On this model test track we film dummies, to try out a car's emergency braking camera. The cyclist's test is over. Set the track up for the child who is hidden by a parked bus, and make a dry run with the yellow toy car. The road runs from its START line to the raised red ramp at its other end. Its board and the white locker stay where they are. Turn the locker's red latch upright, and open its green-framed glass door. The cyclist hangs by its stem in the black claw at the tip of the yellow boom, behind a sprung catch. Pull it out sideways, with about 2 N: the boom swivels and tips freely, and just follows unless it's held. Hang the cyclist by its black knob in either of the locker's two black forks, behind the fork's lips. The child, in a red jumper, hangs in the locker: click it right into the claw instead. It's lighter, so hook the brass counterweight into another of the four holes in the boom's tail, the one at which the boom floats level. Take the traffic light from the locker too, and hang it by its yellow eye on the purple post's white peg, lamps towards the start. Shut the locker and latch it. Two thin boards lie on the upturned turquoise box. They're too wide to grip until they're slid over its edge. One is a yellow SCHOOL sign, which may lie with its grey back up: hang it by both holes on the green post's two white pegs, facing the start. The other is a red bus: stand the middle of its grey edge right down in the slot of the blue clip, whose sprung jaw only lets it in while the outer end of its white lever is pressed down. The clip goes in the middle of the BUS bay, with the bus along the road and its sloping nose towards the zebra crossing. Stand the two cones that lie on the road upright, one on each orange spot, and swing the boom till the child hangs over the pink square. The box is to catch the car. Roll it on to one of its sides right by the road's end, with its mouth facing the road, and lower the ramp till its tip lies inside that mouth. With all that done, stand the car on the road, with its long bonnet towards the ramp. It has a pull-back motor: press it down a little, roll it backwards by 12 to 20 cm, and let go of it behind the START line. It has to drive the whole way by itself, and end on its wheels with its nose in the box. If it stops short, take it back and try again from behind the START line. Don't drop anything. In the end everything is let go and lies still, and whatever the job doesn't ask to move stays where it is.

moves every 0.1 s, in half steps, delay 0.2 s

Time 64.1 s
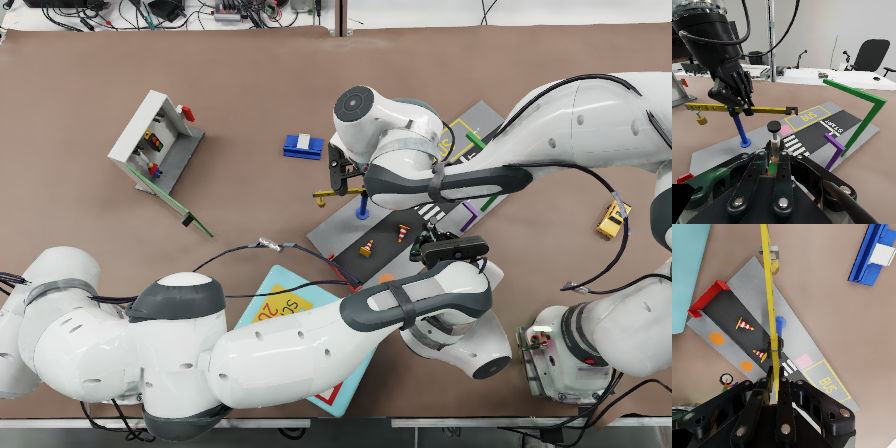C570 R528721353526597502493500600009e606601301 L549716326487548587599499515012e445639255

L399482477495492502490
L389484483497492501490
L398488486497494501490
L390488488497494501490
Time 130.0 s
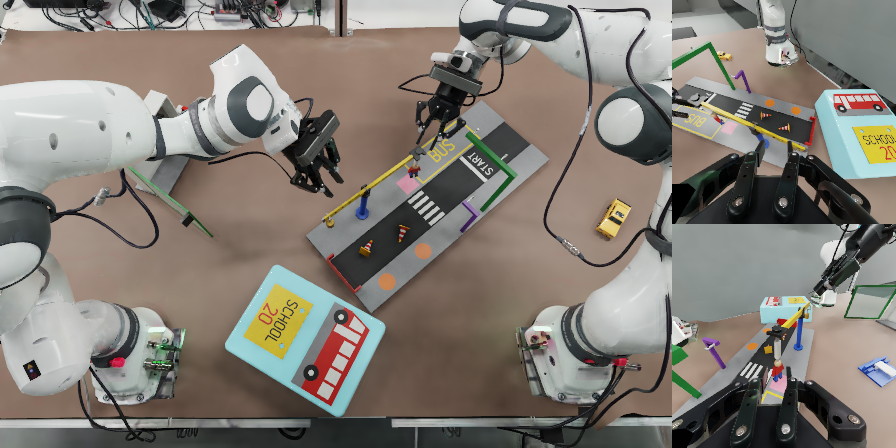C570 R555726385457550425413500550030e627633342 L496708346555573459442498419036e398597294

L476548503483530482500
L483546507483528482500
L490540510486522488500
L493536510489518492500
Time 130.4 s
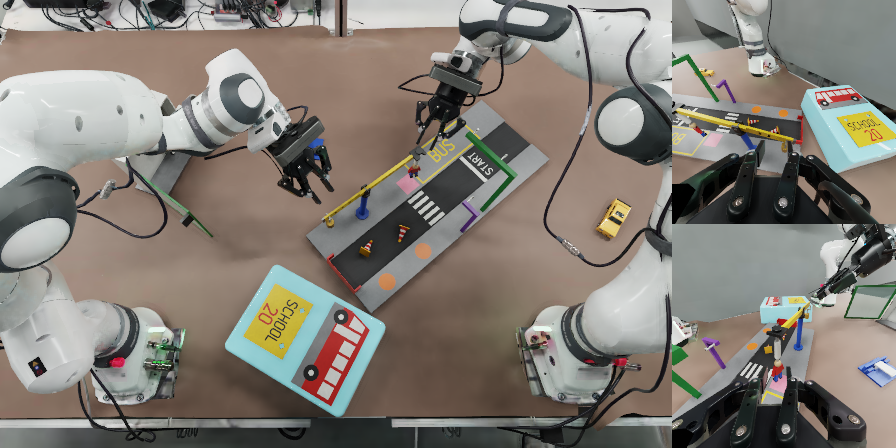C570 R555725385457550425413500550030e627633342 L490713344555563444429499429036e401600300

L495530509490516493500
L495524504490514493500
L494522506490512493500
L493522505490512493500
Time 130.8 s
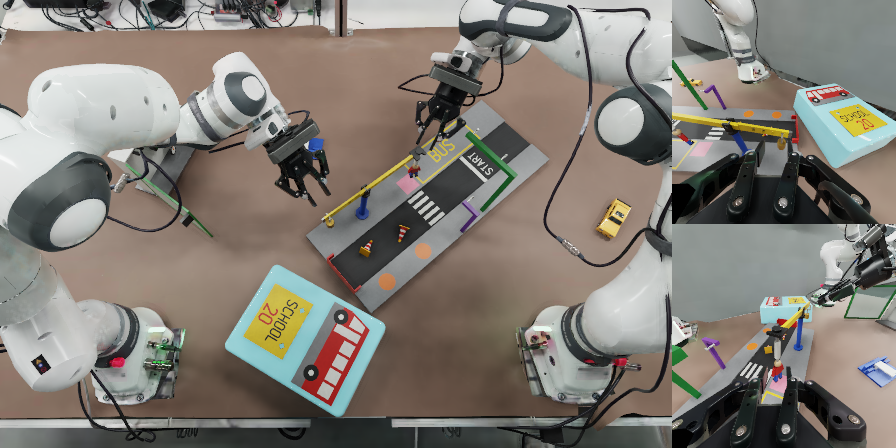C570 R555725385457550425413500550030e627633342 L489717344553557436423500436036e405605306

L493524505490512493500
L493524505491512495500
L497520505492508498500
L499516506496504500500
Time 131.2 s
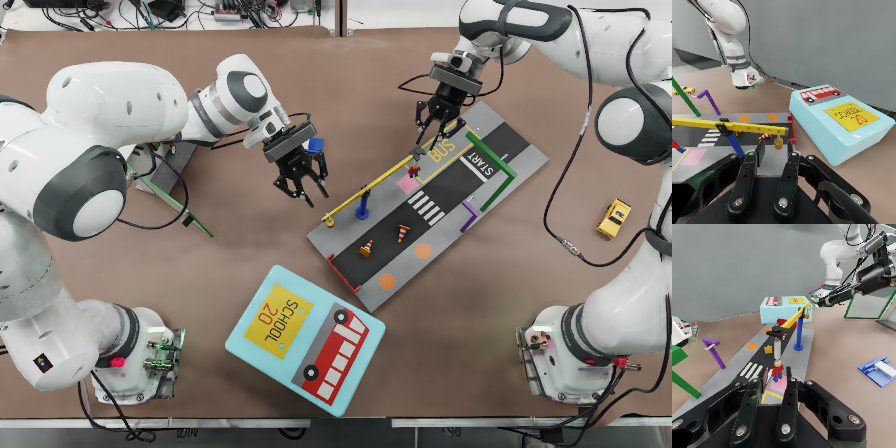C570 R555725385457550425413500550030e627633342 L487719344551551431419501441036e408608309

L500510504
L500506504
L498504504
L498506504
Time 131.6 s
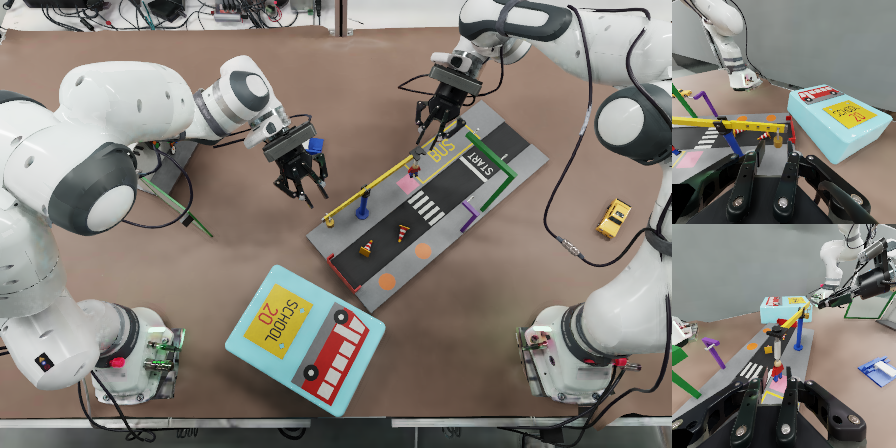C570 R555725385457550425413500550030e627633342 L488721344550550430418501442036e409610311

L496506503
L497506501
L497506501
hold
hold
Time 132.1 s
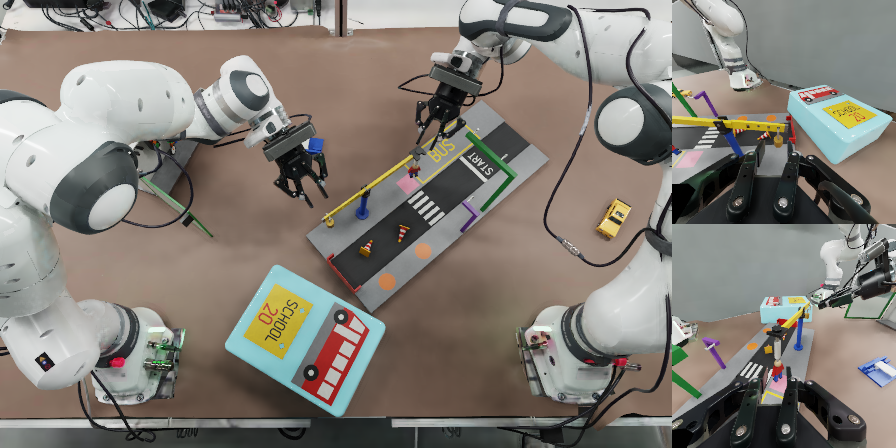C570 R555726385457550425413500550030e627633342 L487721344551550429418501442036e409610312

hold
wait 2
R492500485504500493500
R485502469509500487500
R487502470509500487500
